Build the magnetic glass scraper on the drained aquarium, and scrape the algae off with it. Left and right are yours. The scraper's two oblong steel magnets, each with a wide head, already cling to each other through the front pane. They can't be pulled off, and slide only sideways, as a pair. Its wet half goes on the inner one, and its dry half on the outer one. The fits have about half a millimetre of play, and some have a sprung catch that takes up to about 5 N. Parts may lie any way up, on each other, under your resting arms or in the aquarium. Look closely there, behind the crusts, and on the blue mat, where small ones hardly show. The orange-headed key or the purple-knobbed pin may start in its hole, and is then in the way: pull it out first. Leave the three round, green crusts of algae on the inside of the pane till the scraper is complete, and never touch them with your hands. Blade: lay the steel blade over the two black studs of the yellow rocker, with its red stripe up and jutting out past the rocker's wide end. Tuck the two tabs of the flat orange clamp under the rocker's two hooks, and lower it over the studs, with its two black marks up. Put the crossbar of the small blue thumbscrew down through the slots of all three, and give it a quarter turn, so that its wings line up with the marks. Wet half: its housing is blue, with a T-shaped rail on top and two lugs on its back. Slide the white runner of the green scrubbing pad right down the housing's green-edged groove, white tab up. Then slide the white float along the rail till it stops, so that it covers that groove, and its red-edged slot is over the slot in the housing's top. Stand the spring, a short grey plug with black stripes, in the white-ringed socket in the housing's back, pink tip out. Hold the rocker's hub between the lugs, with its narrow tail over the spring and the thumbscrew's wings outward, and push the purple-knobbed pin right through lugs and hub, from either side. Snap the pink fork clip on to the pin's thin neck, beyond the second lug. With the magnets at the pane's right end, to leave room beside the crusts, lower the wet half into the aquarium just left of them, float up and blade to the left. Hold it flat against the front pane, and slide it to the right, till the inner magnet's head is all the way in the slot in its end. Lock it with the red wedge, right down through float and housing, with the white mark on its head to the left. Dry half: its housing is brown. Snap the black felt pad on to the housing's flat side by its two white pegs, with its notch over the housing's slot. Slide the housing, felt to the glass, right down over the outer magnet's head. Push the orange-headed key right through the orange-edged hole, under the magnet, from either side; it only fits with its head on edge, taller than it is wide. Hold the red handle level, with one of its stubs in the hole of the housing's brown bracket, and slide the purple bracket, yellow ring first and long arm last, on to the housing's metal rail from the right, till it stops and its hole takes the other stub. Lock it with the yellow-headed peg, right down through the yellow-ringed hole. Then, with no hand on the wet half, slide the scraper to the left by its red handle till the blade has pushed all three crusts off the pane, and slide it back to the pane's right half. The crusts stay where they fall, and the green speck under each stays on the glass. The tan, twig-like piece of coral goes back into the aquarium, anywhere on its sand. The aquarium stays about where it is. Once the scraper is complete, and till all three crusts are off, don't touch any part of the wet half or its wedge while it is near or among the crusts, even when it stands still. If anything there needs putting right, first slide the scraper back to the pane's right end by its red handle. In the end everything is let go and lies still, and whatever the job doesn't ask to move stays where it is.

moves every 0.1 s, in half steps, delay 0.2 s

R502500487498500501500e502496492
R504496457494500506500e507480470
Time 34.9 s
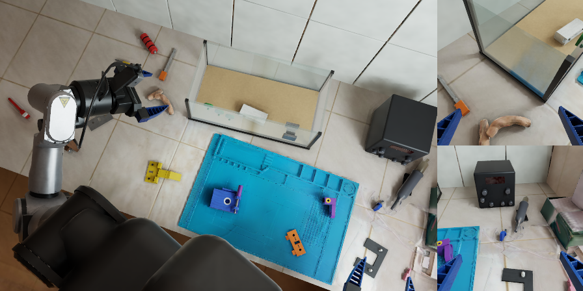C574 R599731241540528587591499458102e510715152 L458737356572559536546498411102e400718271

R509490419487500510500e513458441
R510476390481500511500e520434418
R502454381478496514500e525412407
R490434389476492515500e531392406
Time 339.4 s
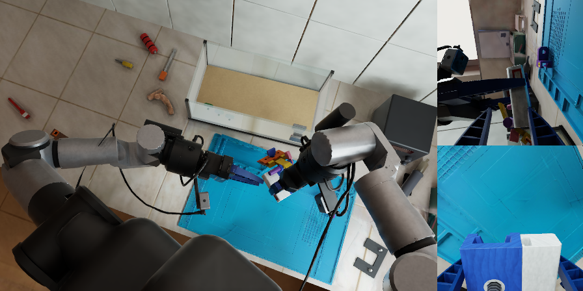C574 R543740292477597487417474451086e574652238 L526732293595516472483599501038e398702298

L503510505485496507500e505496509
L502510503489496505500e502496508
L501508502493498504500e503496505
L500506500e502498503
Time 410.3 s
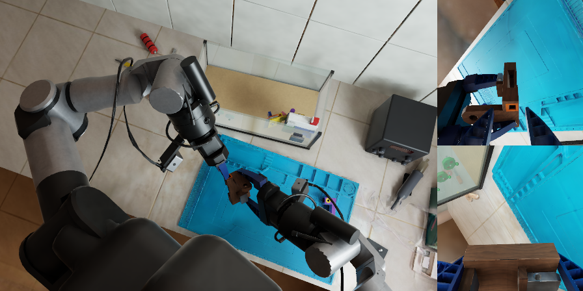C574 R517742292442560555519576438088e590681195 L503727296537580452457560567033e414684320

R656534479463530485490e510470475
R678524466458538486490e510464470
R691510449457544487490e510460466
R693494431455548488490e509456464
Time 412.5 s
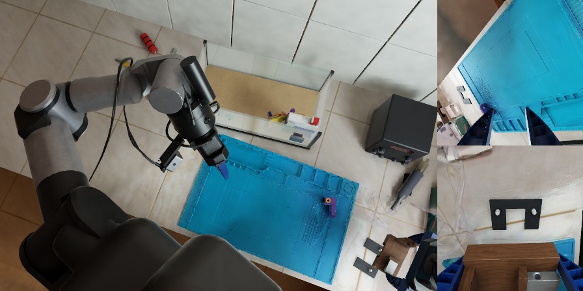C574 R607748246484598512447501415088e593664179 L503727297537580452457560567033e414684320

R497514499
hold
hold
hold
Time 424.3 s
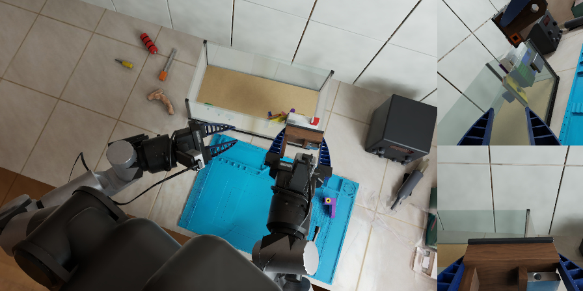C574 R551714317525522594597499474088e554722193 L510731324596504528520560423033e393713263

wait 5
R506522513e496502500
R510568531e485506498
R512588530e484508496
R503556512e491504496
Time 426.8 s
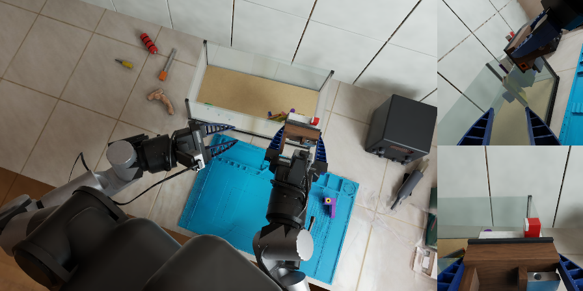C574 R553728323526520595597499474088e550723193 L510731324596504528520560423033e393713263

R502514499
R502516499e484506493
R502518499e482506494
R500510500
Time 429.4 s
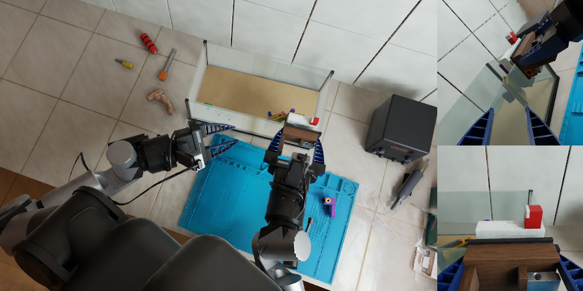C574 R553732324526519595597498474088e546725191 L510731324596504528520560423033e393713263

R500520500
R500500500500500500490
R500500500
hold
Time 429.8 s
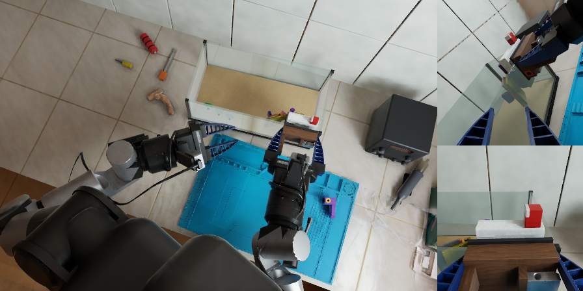C574 R553732324526518595597498474088e546725191 L510731324596504528520560423033e393713263

hold
hold
R500508500
R502514499
R501520497
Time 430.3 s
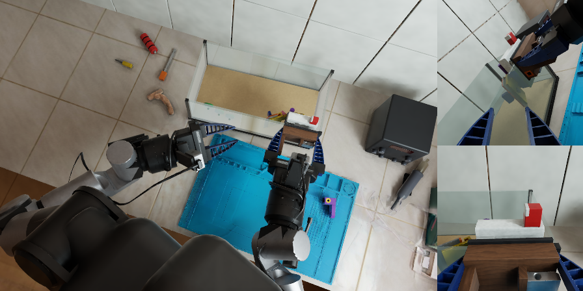C574 R553733324526518595597498474088e545725191 L510731324596504528520560423033e393713263

R501522497
R502520499497500502490
R502522499
R501522497e484504496
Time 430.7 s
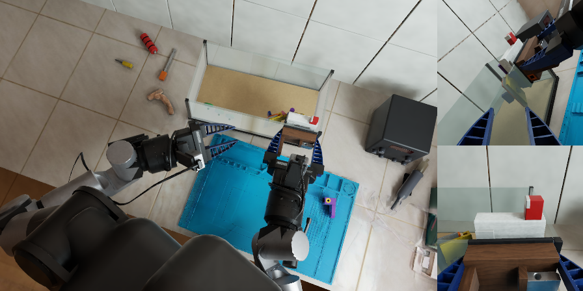C574 R553735324525518595597498474088e544725190 L510731324596504528520560423033e393713263

R502520496e484504496
R502520496
R502520496
R502520496497502502490
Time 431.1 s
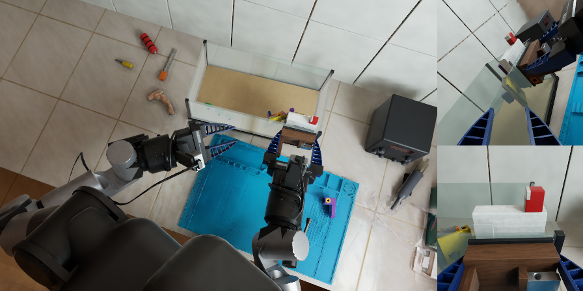C574 R553738324525518595597498475088e543726190 L510731324596504528520560423033e393713263

R502522496
R502516496
R502512496
R502512496
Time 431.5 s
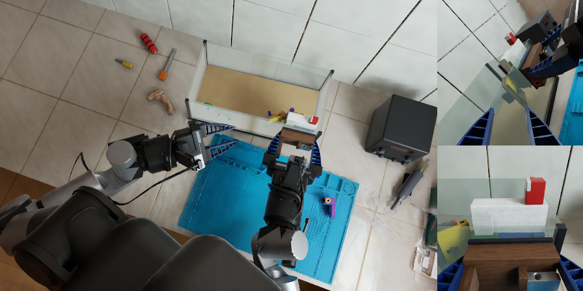C574 R553739324525519595597498475088e542726190 L510731324596504528520560423033e393713263

R502512496
R502510496
R502510496
R502512496
R502512496
R502510496
R502510496
R502512496
R502512496
R502510496
R502510496
R502512496
R502512496
R502512496
R502510496
R502510496
R502506499
R500502500500500500490
R500502500502500499515
R502502499500500500515
R502502499498500501513
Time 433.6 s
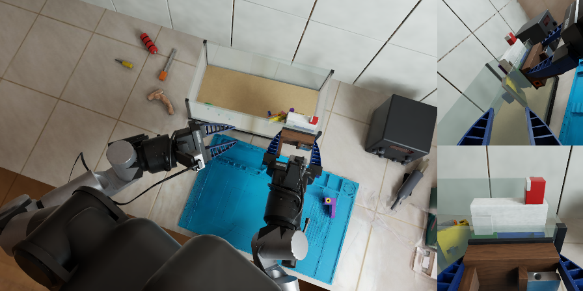C574 R553740324525518595597498475089e542726190 L510731324596504528520560423033e393713263

hold
R498496501
hold
hold
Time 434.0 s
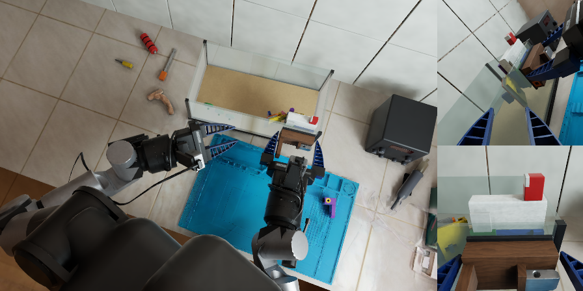C574 R553740324525519595597498475102e543726190 L510731324596504528520560423033e393713263

R497458495
R495418489
R495432496
R497474499
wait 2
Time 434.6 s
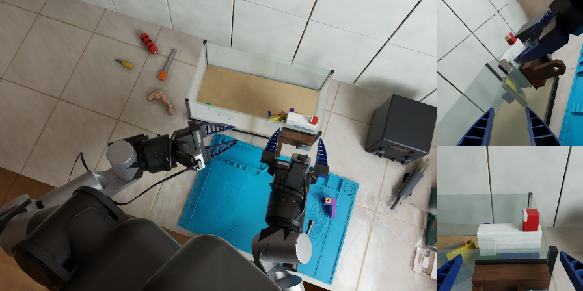C574 R552730322525519595597498475102e546725190 L510731324596504528520560423033e392712264

hold
L484468500
L469438500
L464426499
L466430498
L466430498
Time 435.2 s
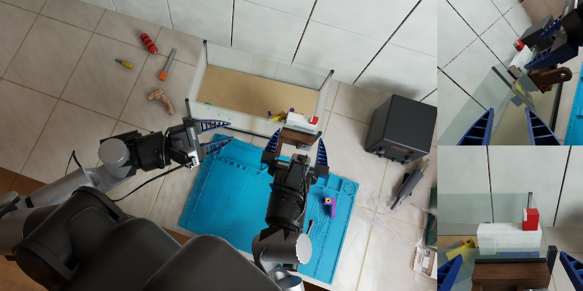C574 R552730322525519595597498475102e546725190 L506721324596504528520559422033e386706265

L464428499
L478458499
L494490501
L500500500
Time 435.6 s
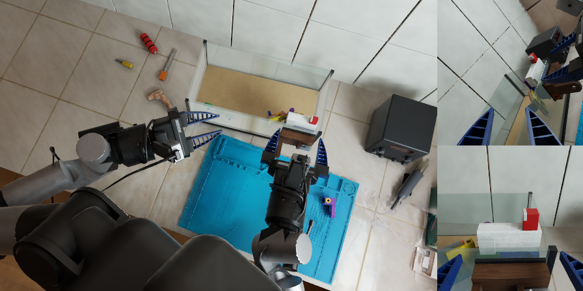C574 R552730322525519595597498475102e546725190 L500708323596504528520560423033e380697265

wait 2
L500500500503500501500e499498503
L499502503507500503500e499498503
L499506505509500506500e499498503
L498506508515500509500e499496505
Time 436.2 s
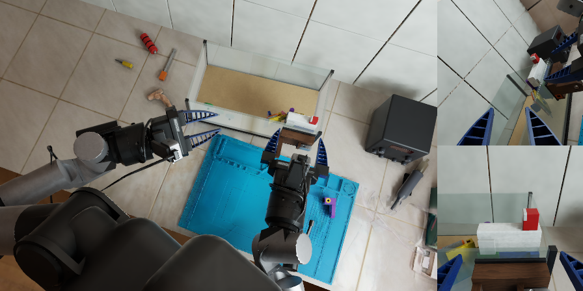C574 R552730322525519595597498475102e546725190 L499708324596504529520562424033e379696266

L497506514521498511500e499496505
L494508518526498512500e498496508
L494510520531498516500e498494508
L491510524535498519500e497494511
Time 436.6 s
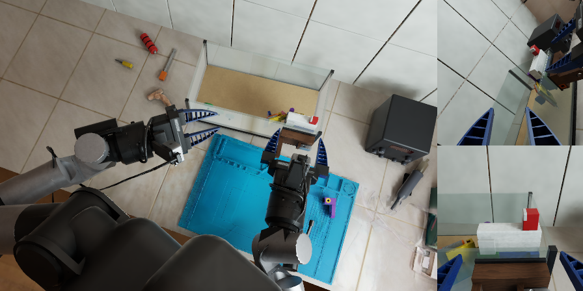C574 R552730322525519595597498475102e546725190 L499710326595508530515574434033e379695267

L491508527540498520500e497492511
L488508531544496522500e498492513
L489504532550498524500e498492513
L488502533553500526500e498490515
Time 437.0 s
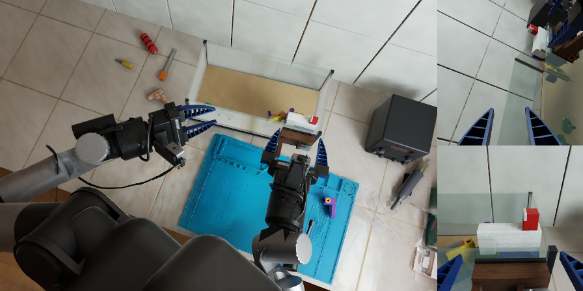C574 R552730322525519595597498475102e546725190 L497712331593512536504591458033e378693269

L486498539556498527500e498490515
L486494539560498529500e498490515
L486490539563500530500e499488517
L487484541568500531500e498488520
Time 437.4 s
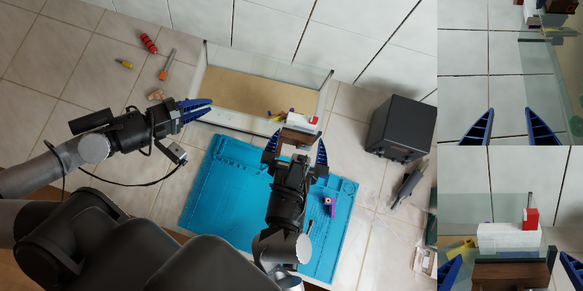C574 R552730322525519595597498475102e546725190 L494712339589515542484599499033e378691271

L487480541568500531500e498486520
L491474536572502533500e500488519
L491466536574502532500e499484522
L494460532579502534500e497478525
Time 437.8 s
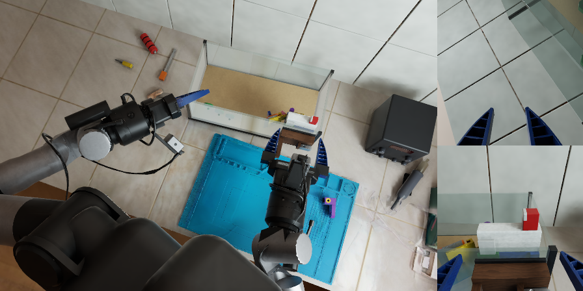C574 R552730322525519595597498475102e546725190 L491708347586512549462579547033e378690274

L497450533591504538500e497470530
L498440532607504545500e495460538
L502428527622506550500e493448546
L506420522637508555500e490438553
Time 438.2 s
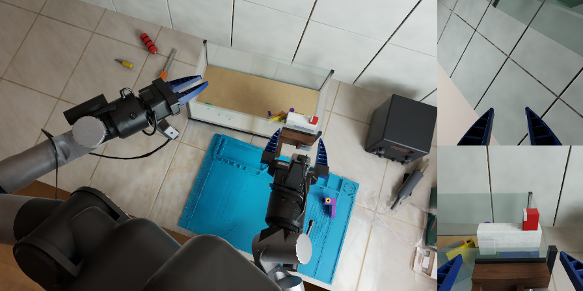C574 R552730322525519595597498475102e546725190 L490703351586507551452546574033e378691275

L512414512648510557500e490428560
L517410501658512558500e489416566
L523410488667514558500e486408569
L529412475675516560500e487398574
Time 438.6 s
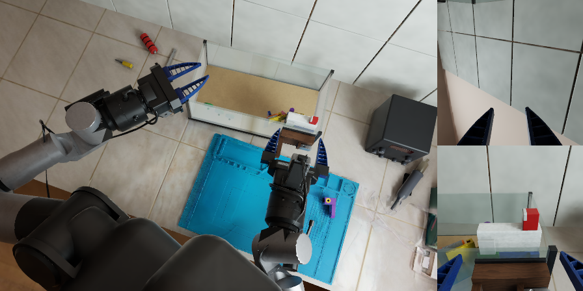C574 R552730322525519595597498475102e546725190 L492695352587500549451490587033e379692277

L534416463681518558500e486390577
L537424449688522558500e489386577
L540436438694526557500e490384576
L539450429696530556500e494386574
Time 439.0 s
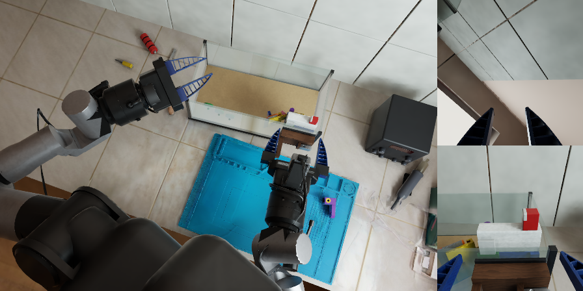C574 R552730322525519595597498475102e546725190 L495688349592493539468430564033e379689281

L538470420694534553500e496388570
L534492418687536549500e501396563
L526516421676540547500e504408556
L518538426664542545500e508422547
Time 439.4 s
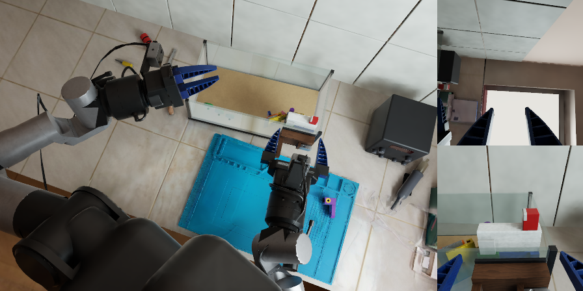C574 R552730322525519595597498475102e546725190 L500683339598493518495401490033e379680288

L508554436647544541500e510440539
L497562457615540535500e509462527
L489562478590534529500e510476520
L485558491587534527500e509472518
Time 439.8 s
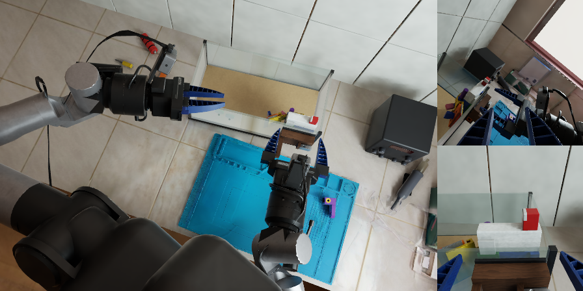C574 R552730322525519595597498475102e546725190 L502694327598517493501455411033e380672294

L478558502583534524500e509452523
L472556512580536524500e508424525
L470554523577536526500e505382535
L470546535574536525500e491316543
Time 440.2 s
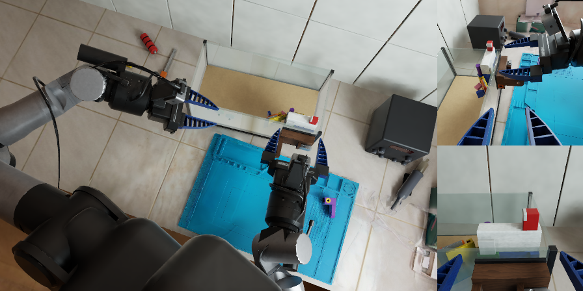C574 R552730322525519595597498475102e546725190 L496709326588545485477513404033e386684295

L464544545577540526500e459232551
L456546558579548526500e407156555
L443548556569560521500e398154537
L424566556558574526500e449230520
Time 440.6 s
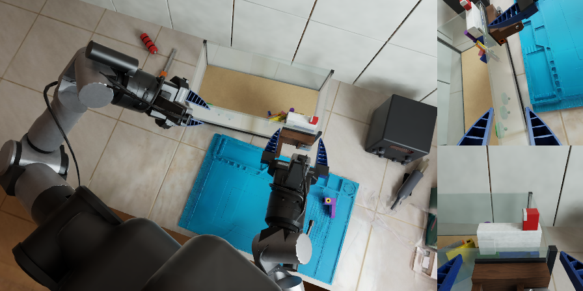C574 R552730322525519595597498475102e546725190 L491715334570571504456548424033e393692297

L430566550553594533500e504328530
L450564540548614543500e534410547
L467564534544628553500e548468562
L480566533539636563500e551514576
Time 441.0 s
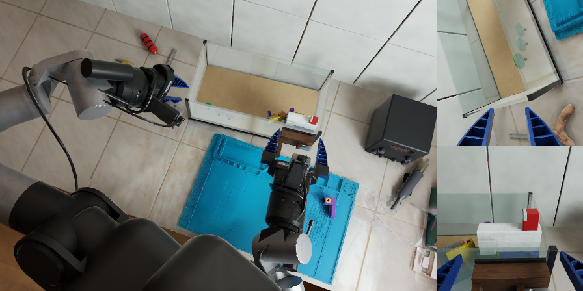C574 R552730322525519595597498475102e546725190 L473718351552578534447561441033e381654295

L484574528530640576500e550552586
L489574532523638580500e543586589
L485562544515630578500e527614582
L477542554505614574500e507634566
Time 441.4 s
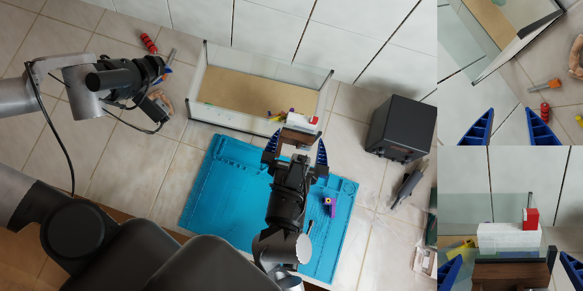C574 R552730322525519595597498475102e546725190 L465718360536579549420554473033e386637296

L455526553494586579500e494644560
L457500552483552576500e485652556
L477478551478558563500e478648544
L451474570482558570500e475640536
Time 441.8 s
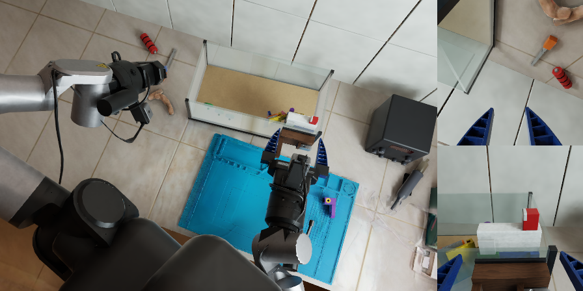C574 R552730322525519595597498475102e546725190 L463723367532574558406534509033e392633301

L461474566476566564500e474634530
L452474571475566567500e472628527
L450472575477566570500e472628527
L456476569471568567500e471626525
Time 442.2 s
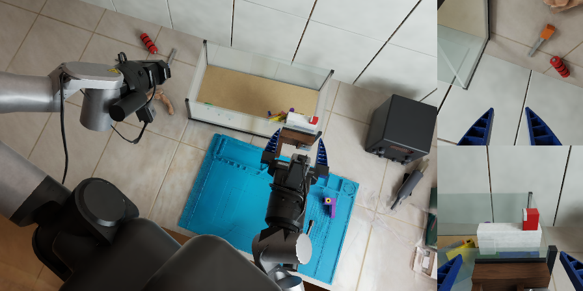C574 R552730322525519595597498475102e546725190 L461721370524572565404526508033e393634303

L455480565470568565500e471626525
L456480567470568565500e471626525
L454480566470568565500e470624523
L454480566470568565500e470624523
L454480566470566565500e470624523
L454480566470566565500e470624523
L454480566470566565500e470624523
L454480566470566565500e470624523
L454480566470566565500e470624523
L454480566470566565500e470624523
L454480566470566565500e470624523
L454480566470566565500e470624523
L454480566470566565500e470624523
L454480566470566565500e470624523
L454480566470566565500e470624523
L454480566470566565500e470624523
L454480566470566565500e470624523
L454480566470566565500e470624523
L454480566470566565500e470624523
L454480566470566565500e470624523
L454480566470566565500e470624523
L454480566470566565500e470624523
L454480566470566565500e470624523
L454480566470566565500e470624523
L454480566470566565500e470624523
L454480566470566565500e470624523
L498500501500498500500e500500500
L496498505501496497500e499500498
L491494508501492495500e497498495
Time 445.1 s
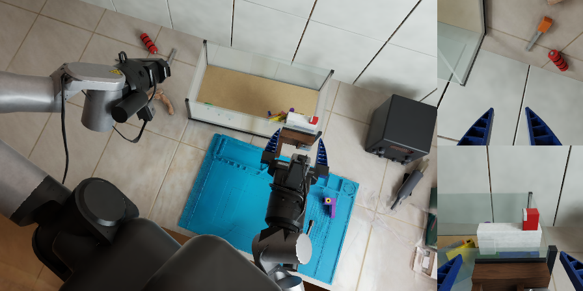C574 R552730322525519595597498475102e546725190 L461721370524571566403525508033e393635303

L483490515502488492500e495498491
L474486523503484489500e493496488
L469484526502480487500e490496487
L463482527502476485500e490498487
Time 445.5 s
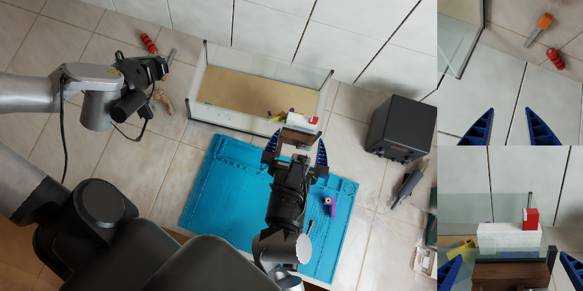C574 R552730322525519595597498475102e546725190 L458719373523569568405531500033e392635302

L459480530504472479500e488500484
L454480533505470478500e485502483
L450478533504468476500e484504482
L447478532504466472500e483504480
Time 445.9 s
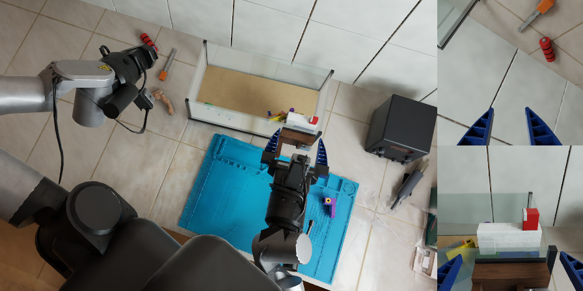C574 R552730322525519595597498475102e546725190 L451716378519565574412544483033e390635299

L444480532505464469500e480508479
L440484528503462467500e479512478
L438486526503462463500e476516477
L437492524504462460500e476520477
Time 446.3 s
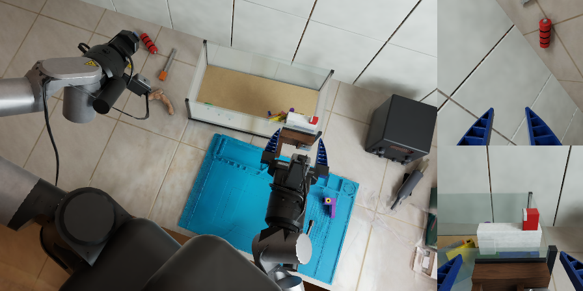C574 R552730322525519595597498475102e546725190 L440712384513560579431563463033e386636295

L440500520504462457500e478526479
L442506517503462456500e477530481
L446514512502462454500e478536483
L453522508501462452500e479540485
